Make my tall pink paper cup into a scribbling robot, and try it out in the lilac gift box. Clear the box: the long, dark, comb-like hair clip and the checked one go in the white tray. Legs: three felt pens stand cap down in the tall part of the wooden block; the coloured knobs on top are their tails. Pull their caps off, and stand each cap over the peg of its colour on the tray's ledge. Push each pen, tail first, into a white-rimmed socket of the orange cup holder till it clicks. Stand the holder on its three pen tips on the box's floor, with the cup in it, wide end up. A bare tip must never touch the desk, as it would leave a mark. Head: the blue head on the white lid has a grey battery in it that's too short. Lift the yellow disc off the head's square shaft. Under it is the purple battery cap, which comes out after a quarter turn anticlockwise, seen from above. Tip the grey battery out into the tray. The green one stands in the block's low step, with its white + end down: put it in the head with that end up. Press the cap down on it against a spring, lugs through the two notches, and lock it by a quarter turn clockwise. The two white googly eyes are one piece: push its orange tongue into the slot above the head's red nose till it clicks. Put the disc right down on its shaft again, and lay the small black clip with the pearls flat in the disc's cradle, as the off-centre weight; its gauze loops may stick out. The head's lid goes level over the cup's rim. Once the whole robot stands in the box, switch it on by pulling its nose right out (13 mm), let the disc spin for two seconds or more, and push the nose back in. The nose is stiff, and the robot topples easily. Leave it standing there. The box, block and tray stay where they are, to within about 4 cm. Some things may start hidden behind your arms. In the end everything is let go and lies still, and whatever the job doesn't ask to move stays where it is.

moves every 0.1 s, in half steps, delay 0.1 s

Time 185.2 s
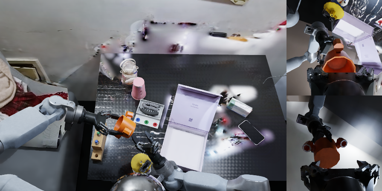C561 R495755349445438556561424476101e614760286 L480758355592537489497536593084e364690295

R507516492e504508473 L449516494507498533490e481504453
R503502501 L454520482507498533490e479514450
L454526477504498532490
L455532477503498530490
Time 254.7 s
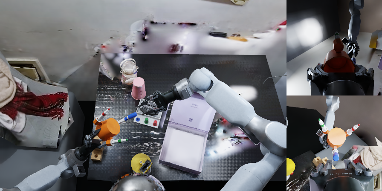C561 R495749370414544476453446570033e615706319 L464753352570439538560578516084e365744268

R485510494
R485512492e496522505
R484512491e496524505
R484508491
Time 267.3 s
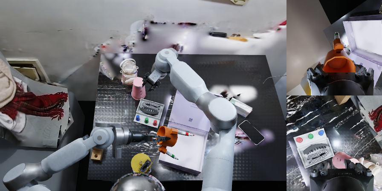C561 R504791424470595509423470556033e573707343 L530770349589544513455577545084e383756297

L540512506510510535490
L536512508510508535490e562456605
L533514510510508535490e561438603
L529518512510508535490
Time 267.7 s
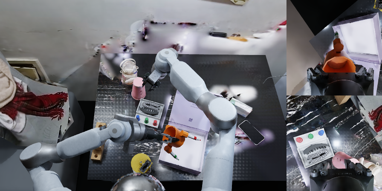C561 R504791424470595509423470556033e573707343 L538773349576565511441560554084e395750318

L526522513510508535490
L523522513510508535490e577430579
L519526515510508535490e575414575
L517528518511508537490
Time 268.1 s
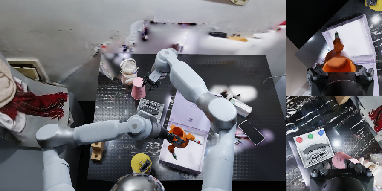C561 R504791424470595509423470556033e573707343 L543777350558581512432539562084e411739334

L513534516509506538490
L511536517511506537490e586418544
L505538518510506535490e576412536
L500534521510506531490
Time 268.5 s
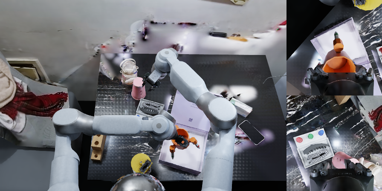C561 R504791424470595509423470556033e573707343 L546785351536592515429516568084e428724344

L498528517508504523490
L498522513505502518490e542442511
L497518511503500514490e535430510
L497514515504500511490
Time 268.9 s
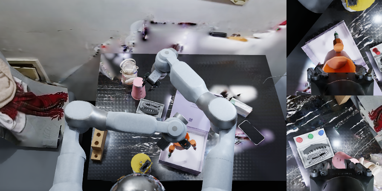C561 R504791424470595509423470556033e573707343 L546790352521596518430502572084e439714347

L497516511504500511490
L498514508504502511490e532450501
L499512510503502510490e534438500
L495508516505500509490
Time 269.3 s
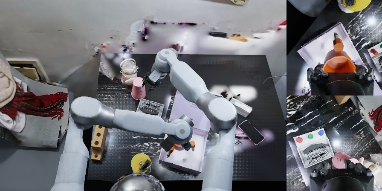C561 R504791424470595509423470556033e573707343 L546794352514597519432496573084e446706348

L497506511503498505490
L498502505
L498498508
L498498508
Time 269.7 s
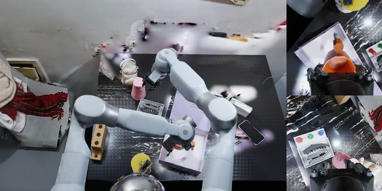C561 R504791424470595509423470556033e573707343 L546795353512597520432493573084e449702348

L498498508
L497498506
L497498506
L498498505
L498500505
L498500505
L497500504
L497500504
L497500504
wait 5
L503518505502502499490
L507538510504504498490
L504556500
L502554495e509522500
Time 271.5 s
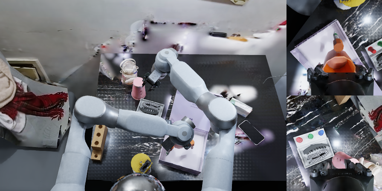C561 R504791424470595509423470556033e573707343 L547799356512597523433491573084e449705348

L503546494e509516500
L501534497
L501528497
L503522496
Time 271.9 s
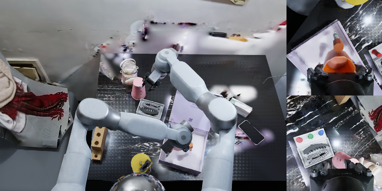C561 R504791424470595509423470556033e573707343 L546807356512597523433491574084e450708348

L503518496
L504518495
L504518495
L503518494
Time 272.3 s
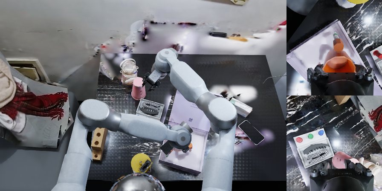C561 R504791424470595509423470556033e573707343 L547811356512597523433491574084e450710347

L503518496
L503512496
L503506496e499516498
L504502495e497514499
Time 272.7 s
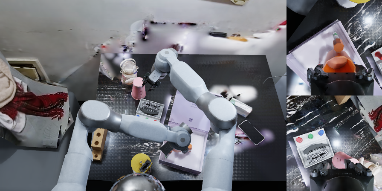C561 R504791424470595509423470556033e573707343 L547813356512597522433491574084e450712347

L503502496
hold
hold
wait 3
L499500498500500500518
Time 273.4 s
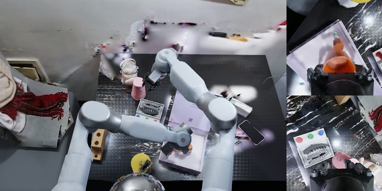C561 R504791424470595509423470556033e573707343 L547813355512597522433492574084e450714347

L500500500500500500518
L500500500500500500516
L499502498500500500506
hold
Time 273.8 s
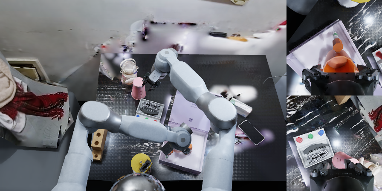C561 R504791424470595509423470556033e573707343 L547813355512597522433492574100e450713347

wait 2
L495476491
L492448486
L495430487
L494430485
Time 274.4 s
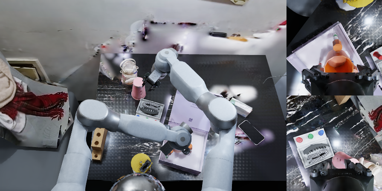C561 R504791424470595509423470556033e573706343 L546805353512597522433492573101e447710348

R497508504512492493511 L477450478502504492500
R493514508523484488511 L463468474507506483500
R490518503526480486519 L443486483507506476500e385500494
R493518504526480486514 L440492494507506471500e367508481
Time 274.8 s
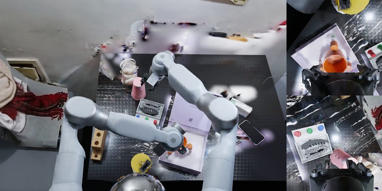C561 R502793426474595518418469548045e574705342 L540798352521594526433495574101e436706347

R495520503525480484520 L432492501505498472500
R493518504525482484514 L436488492504494473500
R492518502524484485519 L445494466504490475500
R494516501520484487513e506512499 L452504444504488477500
